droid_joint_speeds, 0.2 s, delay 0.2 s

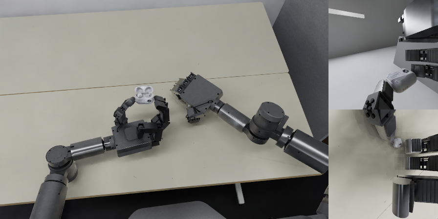R joints -74 87 -139 79 127 9 49, 547 -106 11, 13 0 -99, -98 -18 -13, 29, tips -60 -72 132, -65 -106 130, -41 -123 129, -6 -90 65. L joints -101 -88 -81 65 -94 -73 87, 468 55 194, 56 -7 83, -25 -97 8, 44, tips -57 84 127, -68 144 127, -38 150 126, -11 105 32. Camera 58 47 887, 48 -6 -88, -12 -99 0

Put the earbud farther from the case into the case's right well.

[0.04, 0.04, 0.02, -0.07, -0.02, -0.02, 0.02, 0.75, 0.000, 0.000, 0.000, 0.000, 0.000, 0.000, 0.000, 0.000, 0.000, 0.000, 0.000, 0.000, 0.00, 0.00, 0.00, 0.00, 0.00, 0.00, 0.00, 0.67, 0.000, 0.000, 0.000, 0.000, 0.000, 0.000, 0.000, 0.000, 0.000, 0.000, 0.000, 0.000]
